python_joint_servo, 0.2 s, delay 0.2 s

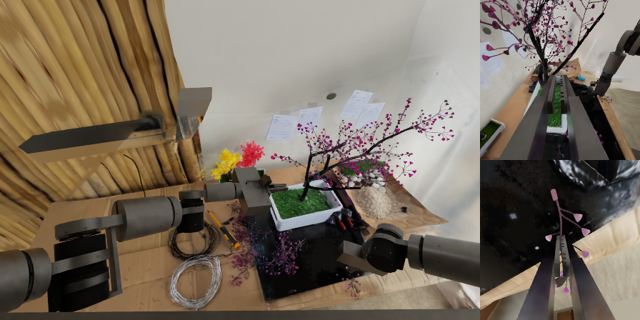R joints 130 -64 0 68 52 -55 -106, 343 -393 36, 0 1 -100, -34 -94 -1, 3. L joints -125 -115 165 -18 15 -26 -42, 503 -135 321, 26 -93 -27, -96 -27 1, 6. Torso joints 56. Base. Camera 77 -3 911, 68 0 -73, -1 -100 -1
right.servo_j([2.270, -1.122, 0.005, 1.184, 0.911, -0.963, -1.849])
right.gripper.move(0.003)
left.servo_j([-2.186, -1.999, 2.888, -0.313, 0.269, -0.462, -0.730])
left.gripper.move(0.006)
torso.move(0.056)
base.move(0.000, 0.000, 0.000)

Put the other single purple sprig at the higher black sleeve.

right.servo_j([2.260, -1.078, 0.065, 1.376, 0.761, -1.085, -1.551])
right.gripper.move(0.000)
